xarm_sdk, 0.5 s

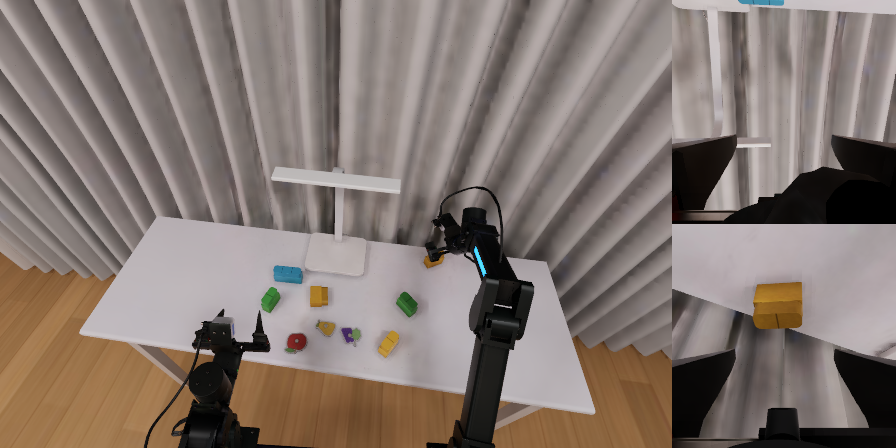R 574 -296 127, 47 14 -87, -36 93 -4, 84. L 247 257 253, 100 1 -7, -1 100 -2, 84. Camera -80 12 983, 65 4 -76, 7 -100 1
right.set_servo_cartesian([573.8, -296.5, 126.7, -177.1, 29.1, -157.7])
right.set_gripper_position(850)
left.set_servo_cartesian([247.2, 257.1, 253.5, -163.5, 85.6, -162.8])
left.set_gripper_position(850)

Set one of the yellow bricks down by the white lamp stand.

right.set_servo_cartesian([605.1, -298.7, 86.6, -179.9, 30.7, -154.5])
